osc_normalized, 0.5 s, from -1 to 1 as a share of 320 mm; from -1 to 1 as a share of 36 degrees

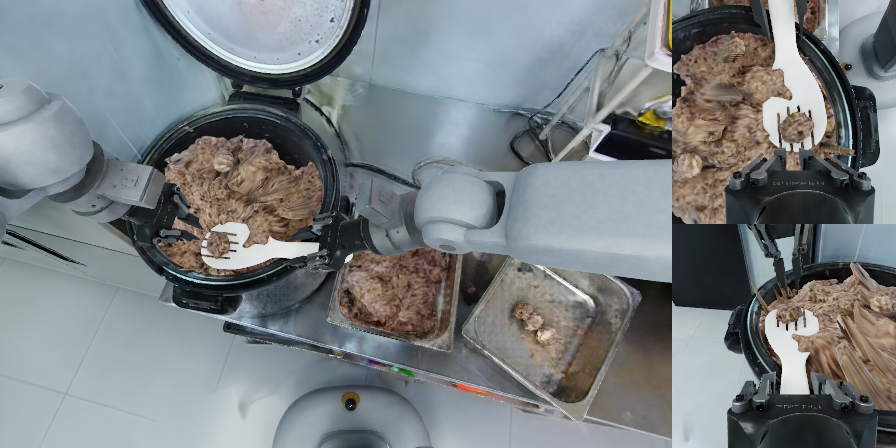R 393 122 290, 10 75 -65, 98 -17 -5, 42. L 421 275 311, 10 -20 -97, -96 26 -15, 16. Camera 180 52 876, 40 -1 -91, -4 -100 0

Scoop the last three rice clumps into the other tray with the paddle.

[0.003, 0.004, 0.013, 0.016, -0.006, 0.000, 1.00, 0.000, 0.000, 0.000, 0.000, 0.000, 0.000, 0.68]
